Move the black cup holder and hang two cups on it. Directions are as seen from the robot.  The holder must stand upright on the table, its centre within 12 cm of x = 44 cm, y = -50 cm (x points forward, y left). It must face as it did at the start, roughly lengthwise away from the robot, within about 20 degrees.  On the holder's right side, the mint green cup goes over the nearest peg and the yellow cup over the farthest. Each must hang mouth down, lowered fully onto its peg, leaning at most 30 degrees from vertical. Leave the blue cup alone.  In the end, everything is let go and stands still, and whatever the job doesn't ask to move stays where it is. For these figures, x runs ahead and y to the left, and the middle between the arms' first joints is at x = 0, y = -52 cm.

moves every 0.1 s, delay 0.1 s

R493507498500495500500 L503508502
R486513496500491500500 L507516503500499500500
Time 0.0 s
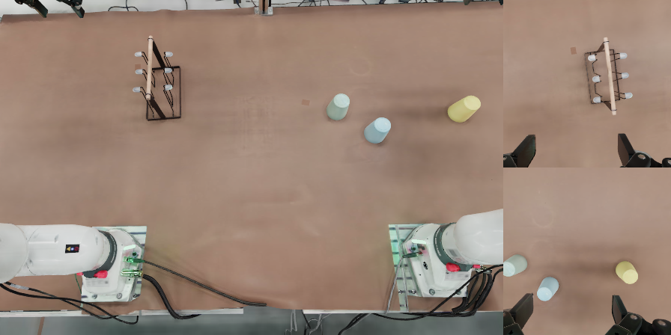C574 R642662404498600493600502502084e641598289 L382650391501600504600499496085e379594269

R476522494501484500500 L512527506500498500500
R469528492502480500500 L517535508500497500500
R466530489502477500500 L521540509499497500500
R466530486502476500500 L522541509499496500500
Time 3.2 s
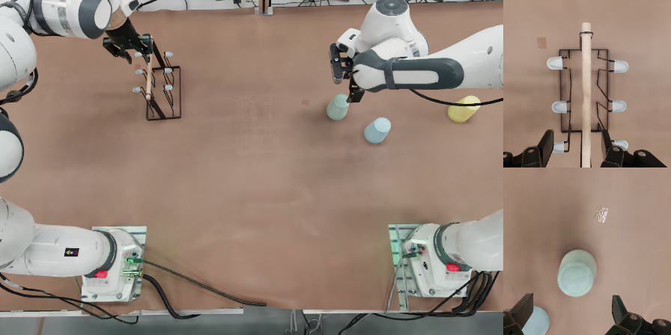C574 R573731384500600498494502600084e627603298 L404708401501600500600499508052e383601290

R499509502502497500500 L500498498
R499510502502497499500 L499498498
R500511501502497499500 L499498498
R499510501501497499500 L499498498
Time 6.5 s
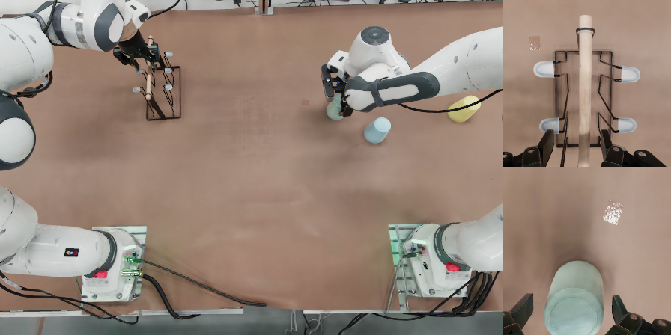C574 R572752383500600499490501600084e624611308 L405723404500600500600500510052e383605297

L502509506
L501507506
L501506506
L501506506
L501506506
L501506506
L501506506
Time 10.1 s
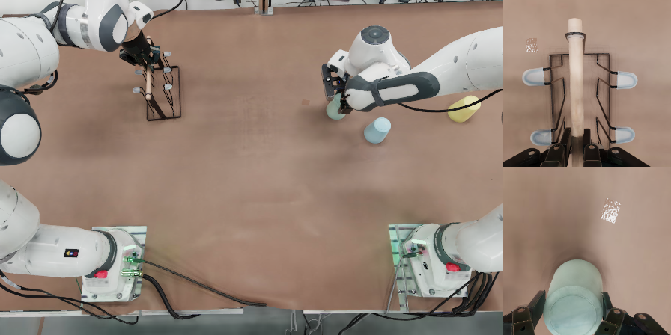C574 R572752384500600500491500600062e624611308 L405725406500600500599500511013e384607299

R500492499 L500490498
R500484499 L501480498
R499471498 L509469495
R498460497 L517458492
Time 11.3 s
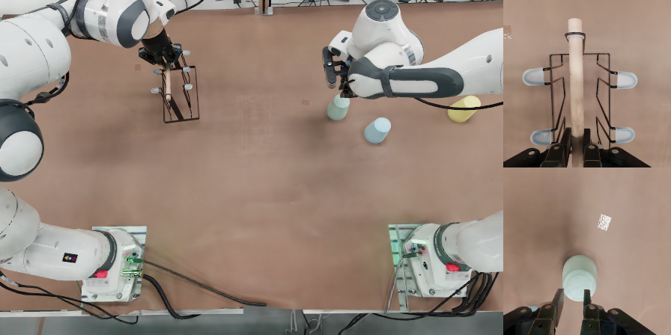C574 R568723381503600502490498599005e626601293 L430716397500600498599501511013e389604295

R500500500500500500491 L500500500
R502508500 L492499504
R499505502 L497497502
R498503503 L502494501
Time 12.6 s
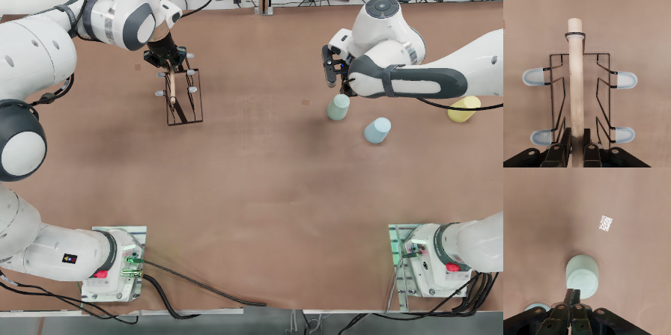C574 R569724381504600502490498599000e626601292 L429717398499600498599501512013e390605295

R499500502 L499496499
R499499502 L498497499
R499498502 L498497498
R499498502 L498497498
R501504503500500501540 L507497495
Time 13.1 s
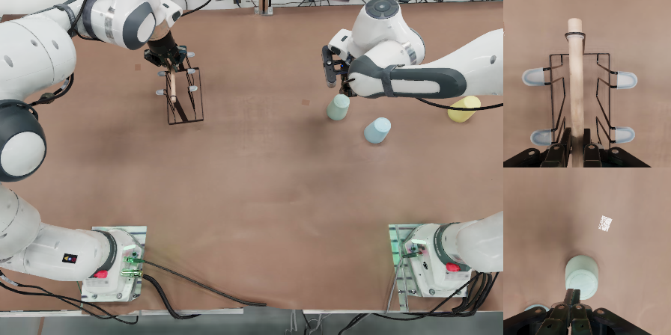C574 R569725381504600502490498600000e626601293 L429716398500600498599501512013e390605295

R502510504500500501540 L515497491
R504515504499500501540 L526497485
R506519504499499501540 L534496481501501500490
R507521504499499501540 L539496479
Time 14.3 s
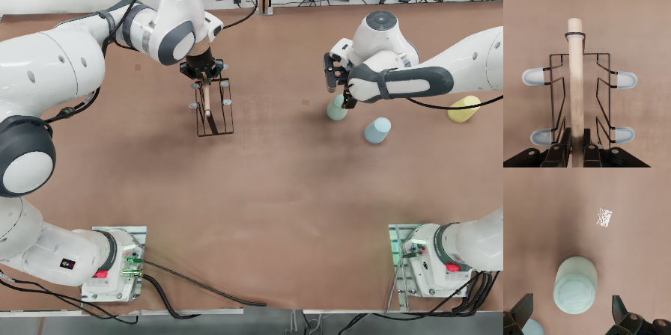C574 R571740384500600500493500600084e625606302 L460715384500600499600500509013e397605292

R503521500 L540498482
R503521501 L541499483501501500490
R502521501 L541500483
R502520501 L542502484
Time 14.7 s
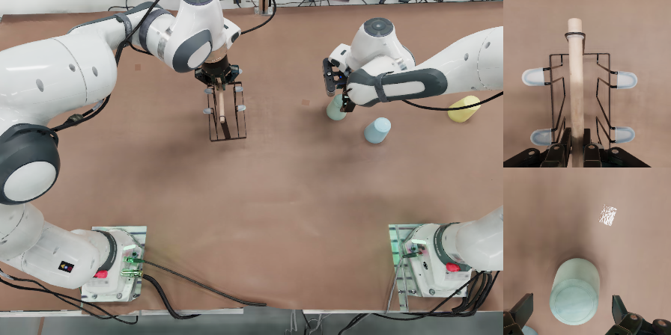C574 R572747383500600499492501600084e625609306 L474713377501600501600499508013e400605291

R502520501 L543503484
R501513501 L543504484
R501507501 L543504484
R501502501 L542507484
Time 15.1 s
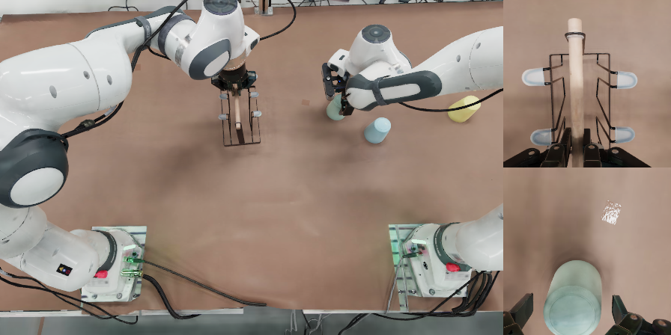C574 R572751383500600499491501600084e624610308 L485713372501600501600499508013e404606291

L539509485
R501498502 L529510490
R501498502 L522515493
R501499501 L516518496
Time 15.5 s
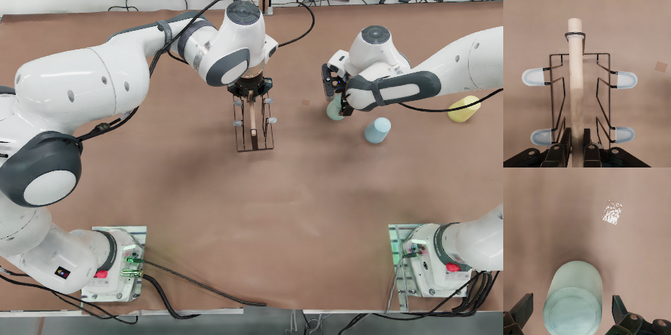C574 R572751383500600499491501600084e624611308 L495715368501600501600499508013e408609293

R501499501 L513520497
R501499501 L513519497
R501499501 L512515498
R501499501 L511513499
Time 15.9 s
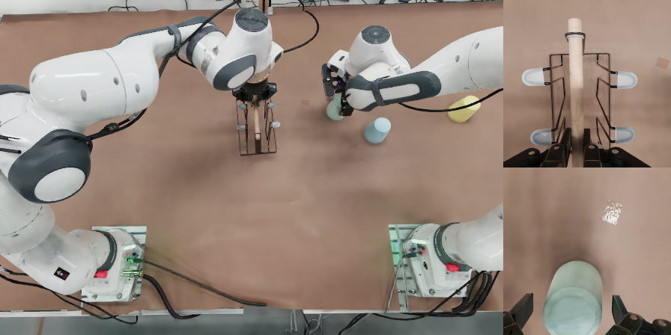C574 R572751383500600499491501600084e624611308 L497720367500600500600500508013e410611294

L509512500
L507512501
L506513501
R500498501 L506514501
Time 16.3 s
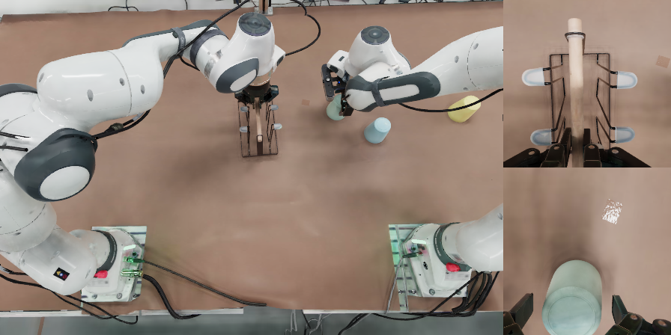C574 R572752383500600500490501600084e624611308 L498722366500600500600500508013e411612295

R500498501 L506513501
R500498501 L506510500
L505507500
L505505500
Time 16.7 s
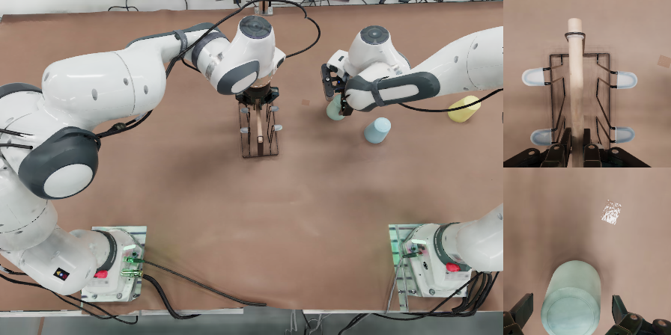C574 R572751384500600500490500600084e624611308 L499724366500600499600500508013e411613296

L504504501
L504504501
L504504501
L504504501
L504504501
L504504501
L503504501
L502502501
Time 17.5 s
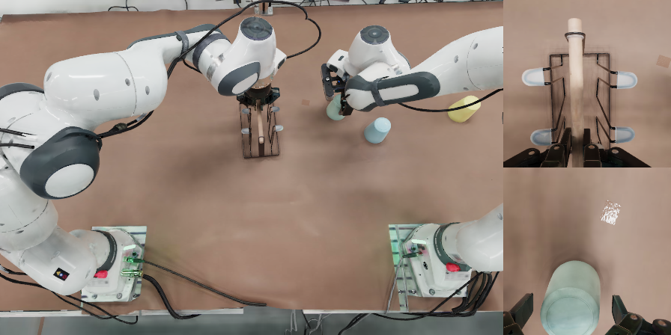C574 R572751384500600500490500600084e624611308 L500725366500600500600500508013e412613296

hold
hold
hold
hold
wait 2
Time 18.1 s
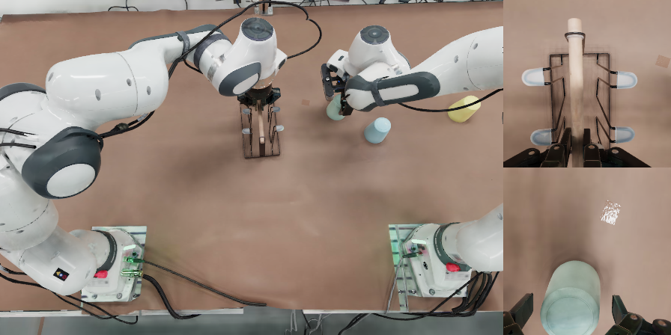C574 R572751384500600500490500600084e624611308 L500725366500600500600500508013e412613296

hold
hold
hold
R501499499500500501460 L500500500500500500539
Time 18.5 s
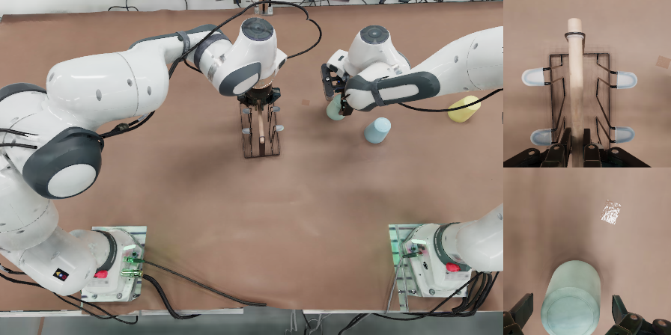C574 R572751384501600500490500600084e624611308 L500725367500600500600500508013e412614296

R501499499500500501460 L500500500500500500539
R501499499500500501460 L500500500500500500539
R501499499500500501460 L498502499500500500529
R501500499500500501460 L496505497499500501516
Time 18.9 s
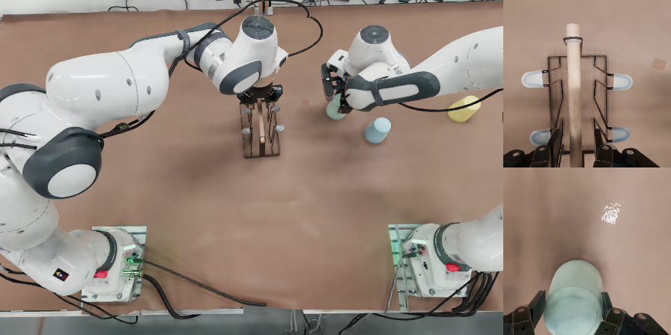C574 R572751384501600500490500600062e624611308 L501723368501600501600499508050e412614296

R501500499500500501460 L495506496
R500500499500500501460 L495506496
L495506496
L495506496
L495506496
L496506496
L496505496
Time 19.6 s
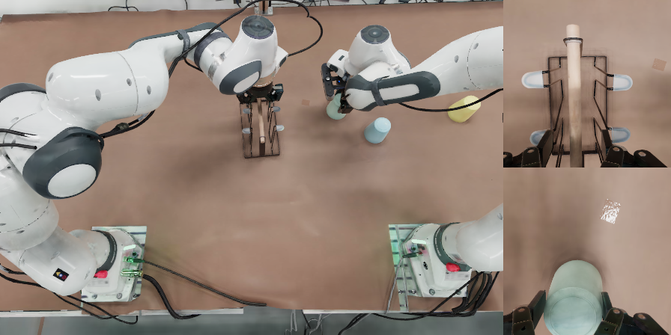C574 R572751384501600500490500600062e624611308 L500724367501600501600499508052e412614296

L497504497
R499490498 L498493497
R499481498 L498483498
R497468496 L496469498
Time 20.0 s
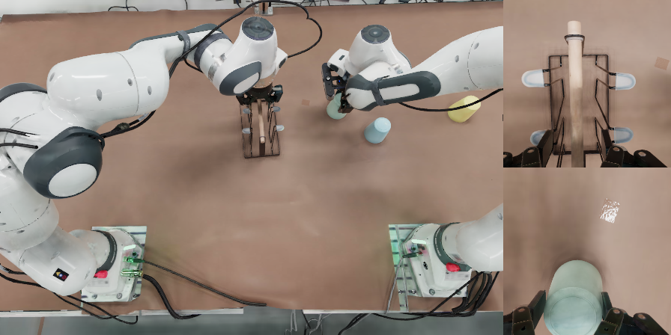C574 R572750385500600500491500600062e624610307 L500724367500600500600500509052e412613296

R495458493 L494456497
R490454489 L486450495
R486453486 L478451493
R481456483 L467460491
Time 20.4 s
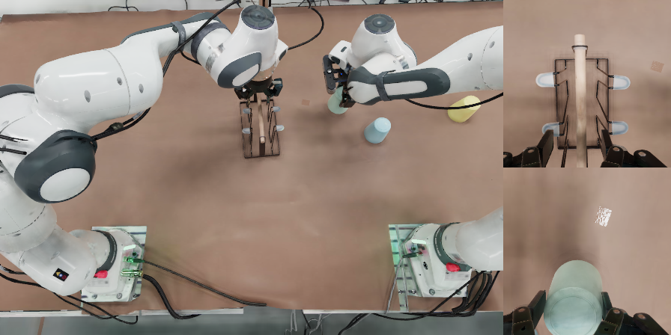C574 R570738384501600502491499600062e625606301 L498713368499600502600501509052e410610293

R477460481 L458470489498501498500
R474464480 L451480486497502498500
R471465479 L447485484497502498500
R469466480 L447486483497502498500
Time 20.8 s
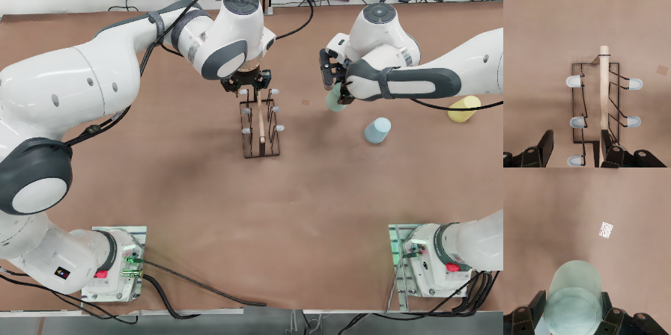C574 R565726379501600502489499599062e626602294 L487705368498600502600502509052e404604287

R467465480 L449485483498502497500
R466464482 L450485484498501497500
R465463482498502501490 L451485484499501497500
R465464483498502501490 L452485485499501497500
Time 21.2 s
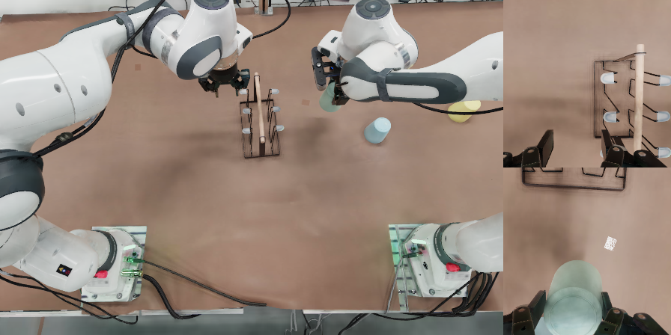C574 R556715373501600502489498599062e625599288 L471701366497600501600503510052e396599279

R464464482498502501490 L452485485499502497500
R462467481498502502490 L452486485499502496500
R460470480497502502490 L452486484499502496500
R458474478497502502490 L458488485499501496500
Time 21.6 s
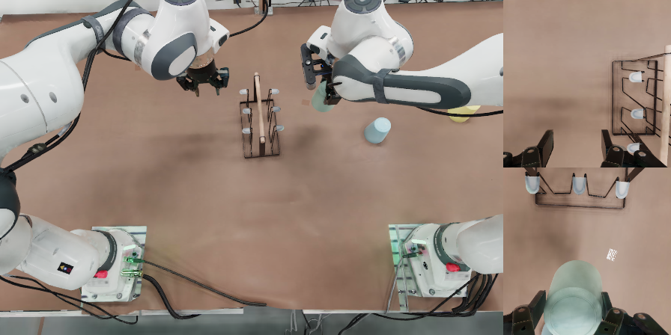C574 R548707369501600502489498599062e624598285 L459698365498600501600502509052e392596272

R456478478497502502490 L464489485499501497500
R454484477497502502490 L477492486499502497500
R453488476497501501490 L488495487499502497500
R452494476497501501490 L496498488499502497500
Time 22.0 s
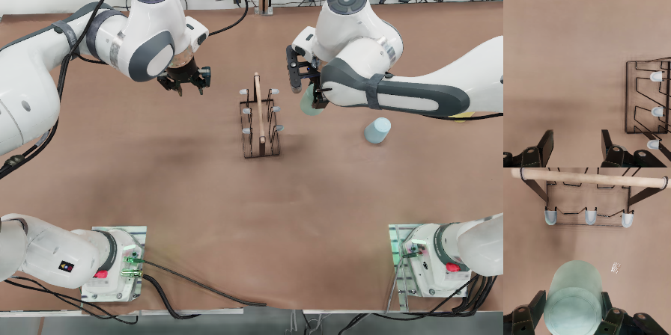C574 R537702362501600502490498599062e622598283 L450695363498600501600502510052e388594266

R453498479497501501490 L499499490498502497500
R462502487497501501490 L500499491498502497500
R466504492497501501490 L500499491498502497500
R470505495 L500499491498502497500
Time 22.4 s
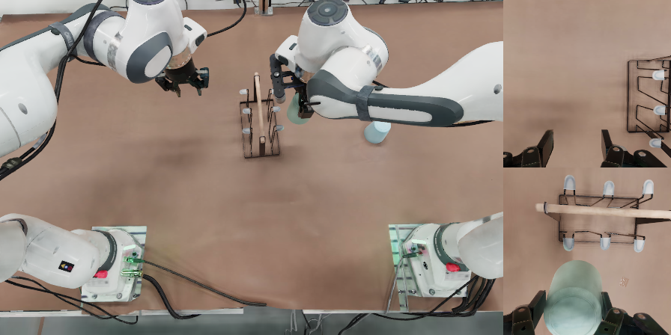C574 R528700354500600502490498599062e620599283 L450695363497600501600502510052e388594266

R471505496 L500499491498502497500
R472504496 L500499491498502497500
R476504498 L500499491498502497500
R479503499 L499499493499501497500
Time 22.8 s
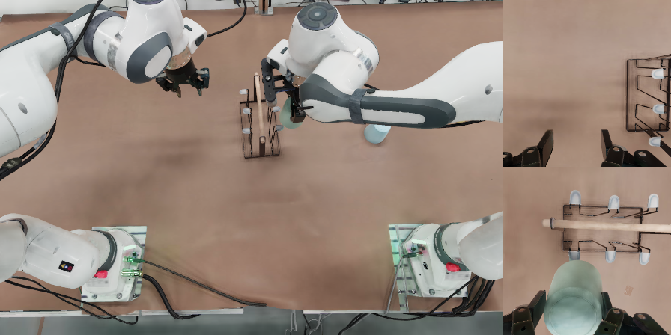C574 R522700352499600500490499599062e618599285 L450695362499600500600501509052e387594265

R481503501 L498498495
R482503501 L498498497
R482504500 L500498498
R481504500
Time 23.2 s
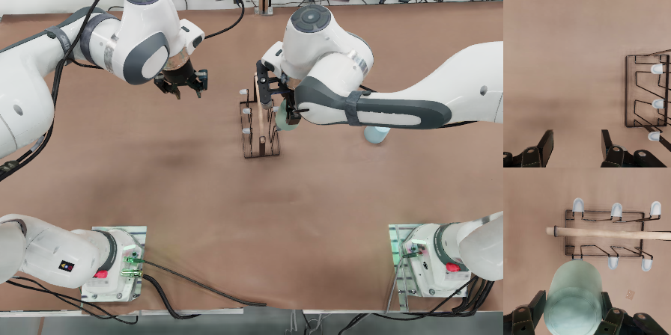C574 R520700350499600500490500600061e617600285 L449695361500600500600500508052e387594264

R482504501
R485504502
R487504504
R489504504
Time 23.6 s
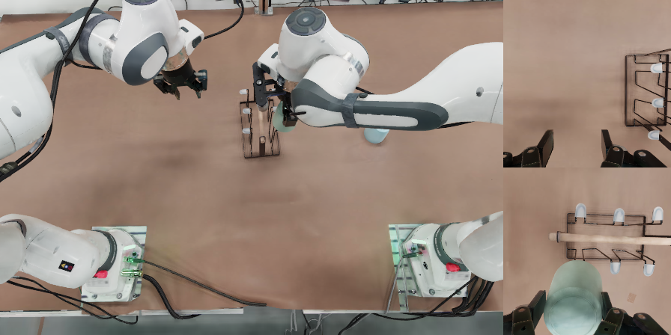C574 R518701349499600500490500599061e617600286 L449695361500600500600500508052e387594264

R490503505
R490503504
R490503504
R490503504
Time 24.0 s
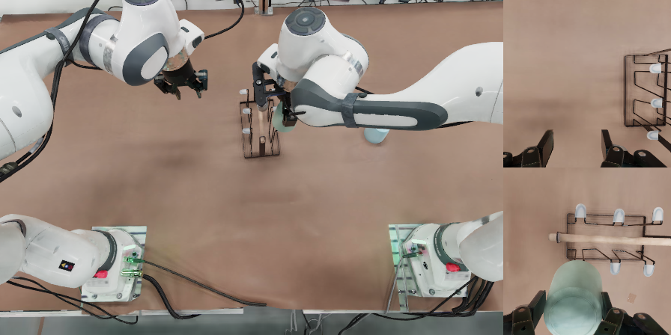C574 R518701349499600500490500600061e616601286 L450695361501600500600499508052e387594264

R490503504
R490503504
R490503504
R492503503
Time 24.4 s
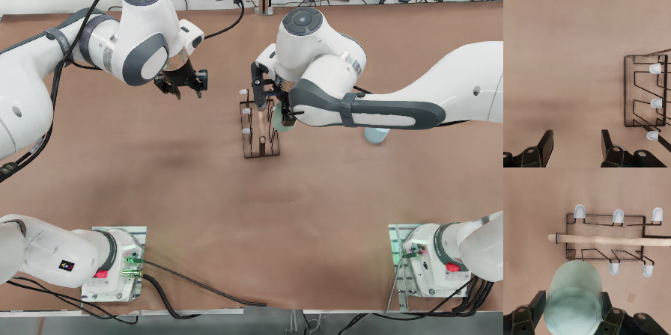C574 R517701350500600500490500600061e615601287 L450695361501600500600499508052e387594263

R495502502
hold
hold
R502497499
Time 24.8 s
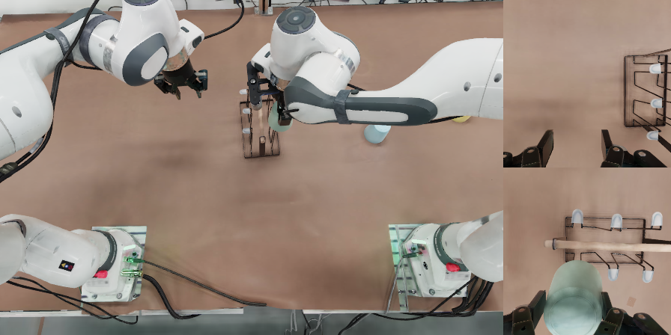C574 R515702351500600499490501600061e614603289 L450695361501600500600499508052e387594263

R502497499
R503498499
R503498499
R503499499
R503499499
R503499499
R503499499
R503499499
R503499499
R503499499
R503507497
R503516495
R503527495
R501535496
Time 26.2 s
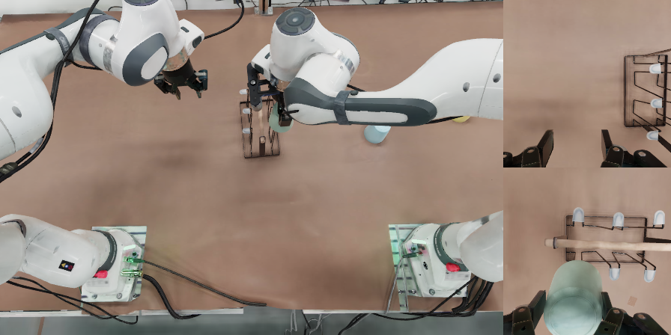C574 R516705349501600499490501600061e614603290 L450695361501600500600499508052e387594263

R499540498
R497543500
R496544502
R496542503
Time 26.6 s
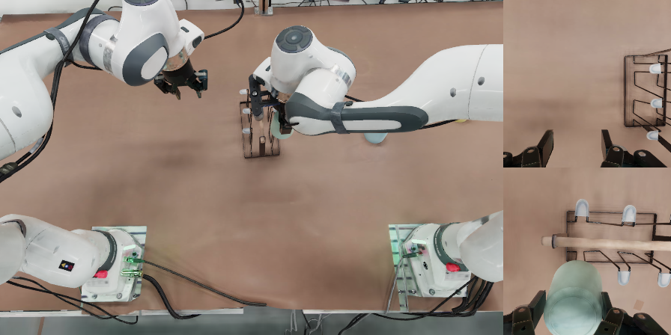C574 R517716348501600499490501600061e612605292 L450695361501600500600499508052e387594263

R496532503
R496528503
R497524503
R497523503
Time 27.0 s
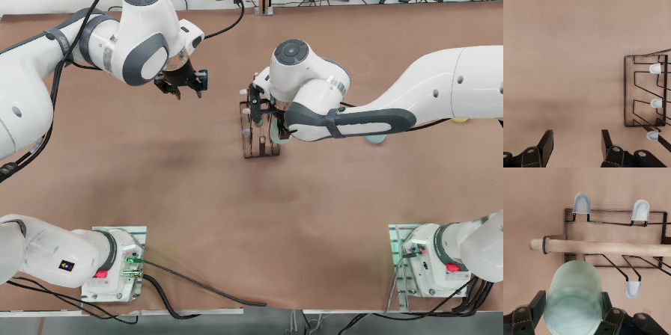C574 R516724348501600499490501599061e611607295 L450695361501600500600499508052e387594263

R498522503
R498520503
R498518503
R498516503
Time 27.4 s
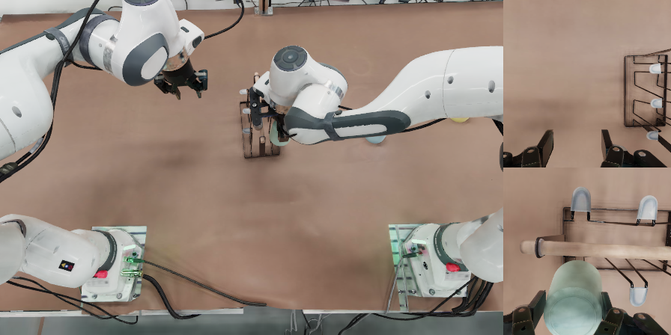C574 R516728348501600499490501599061e610608297 L450695361501600500600499508052e387594263

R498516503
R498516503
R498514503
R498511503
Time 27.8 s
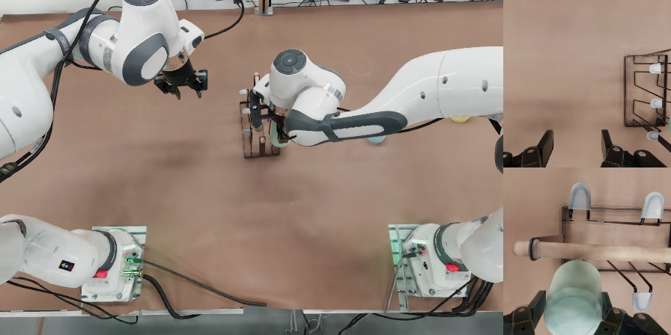C574 R516731349501600499490501599061e609609298 L450695361501600500600499508052e387594263

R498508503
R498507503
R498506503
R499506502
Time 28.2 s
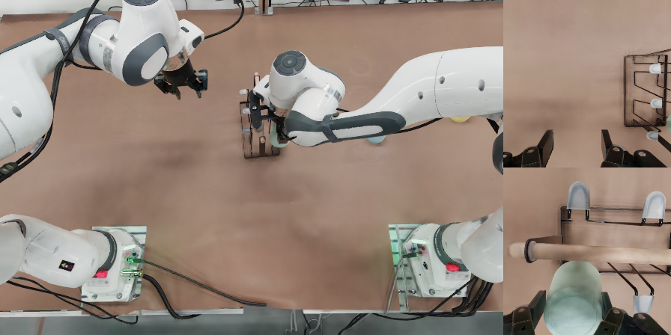C574 R516731349501600499490501600061e609609298 L450695361501600500600499508052e387594263

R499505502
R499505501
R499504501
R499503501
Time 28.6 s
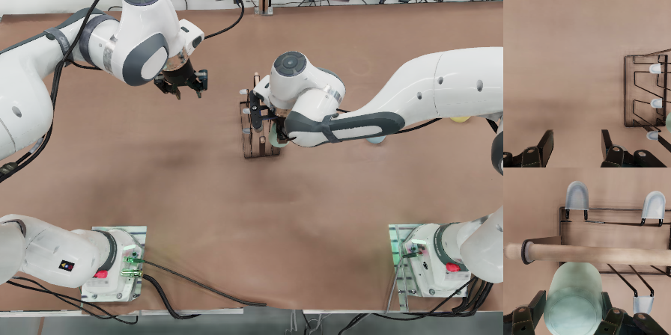C574 R516732349500600499490501600061e609610298 L450695361501600500600499508052e387594263

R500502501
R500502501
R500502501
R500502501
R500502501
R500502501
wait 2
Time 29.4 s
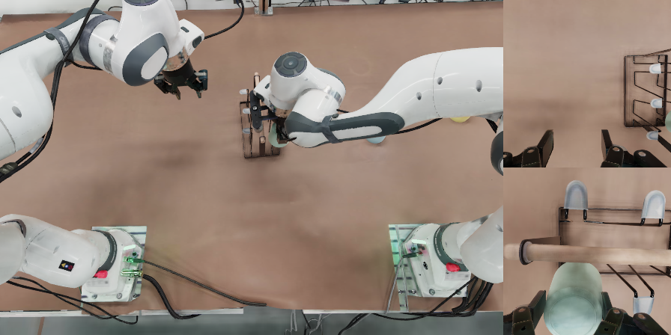C574 R516732349500600500490500600061e609610298 L450695361501600500600499508052e387594263

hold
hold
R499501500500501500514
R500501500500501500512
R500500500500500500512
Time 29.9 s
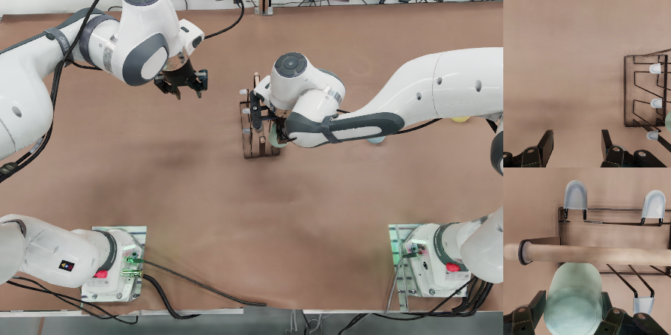C574 R516733349500600500491500600064e609610298 L450695361501600500600499508052e387594263

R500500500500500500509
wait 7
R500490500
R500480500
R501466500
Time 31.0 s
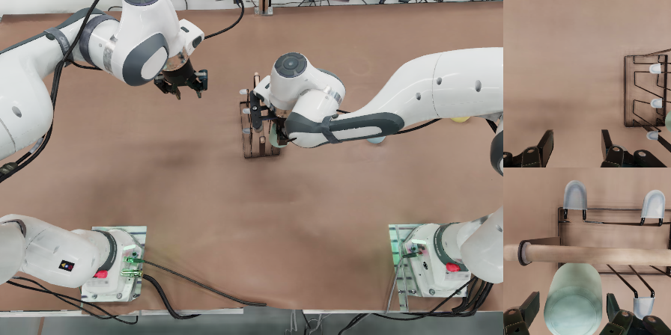C574 R515732349500600500491500600073e609609298 L450695361501600500600499508052e387594263

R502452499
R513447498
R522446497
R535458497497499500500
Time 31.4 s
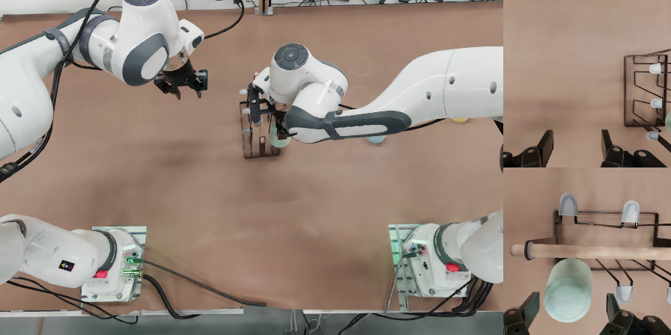C574 R516721352500600503492497600073e611606294 L450695361501600500600499508052e387594263

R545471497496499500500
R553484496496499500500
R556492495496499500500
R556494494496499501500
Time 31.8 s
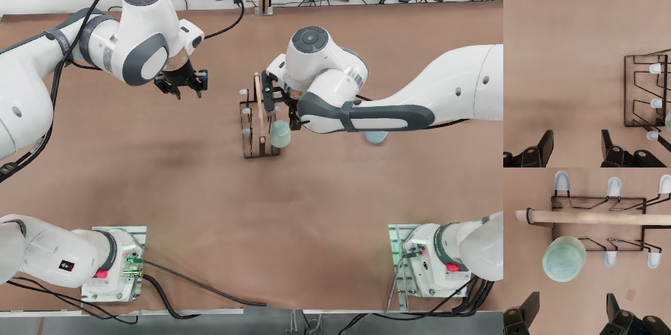C574 R528716355501600503492497600073e617601289 L450695361501600500600499508052e387594263

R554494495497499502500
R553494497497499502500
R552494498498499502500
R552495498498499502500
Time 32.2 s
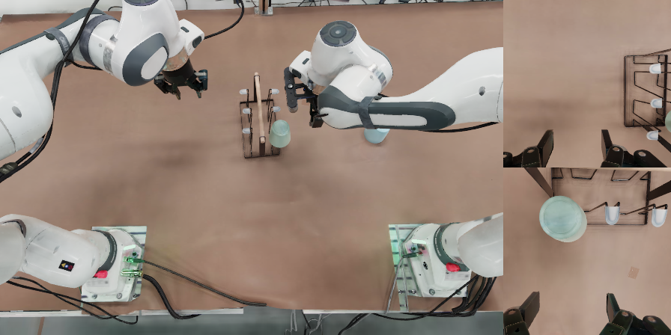C574 R544716357503600501492499600073e622598284 L450695361501600500600499508052e387594263

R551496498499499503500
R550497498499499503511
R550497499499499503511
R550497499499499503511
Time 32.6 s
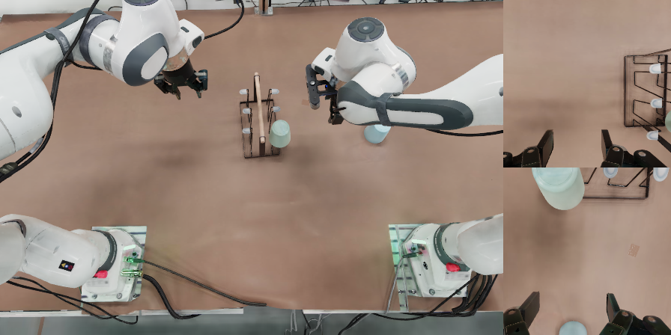C574 R560718360503600501492499600084e627596278 L450695361501600500600499508052e387594263

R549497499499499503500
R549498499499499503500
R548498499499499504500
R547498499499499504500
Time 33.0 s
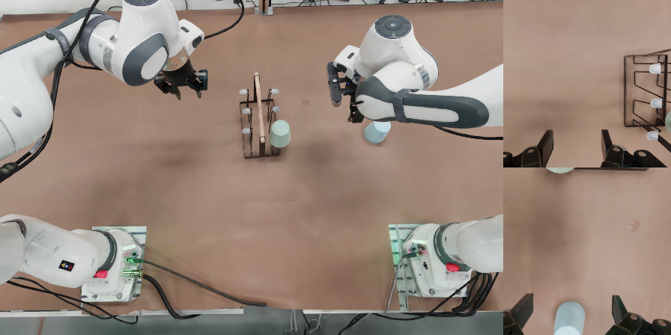C574 R573719363503600501492500600084e629595275 L450695361501600500600499508052e387594263

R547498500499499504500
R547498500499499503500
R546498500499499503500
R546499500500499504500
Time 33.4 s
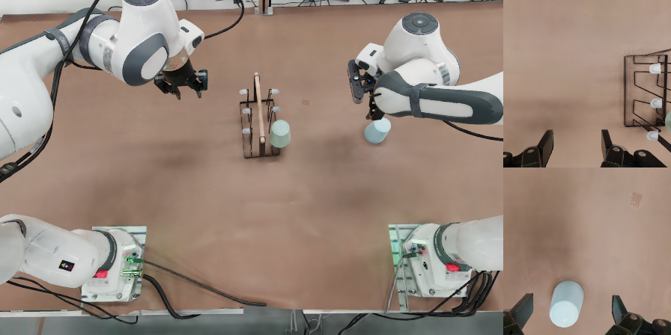C574 R588721365504600500491500600084e632594273 L450695361501600500600499508052e387594263

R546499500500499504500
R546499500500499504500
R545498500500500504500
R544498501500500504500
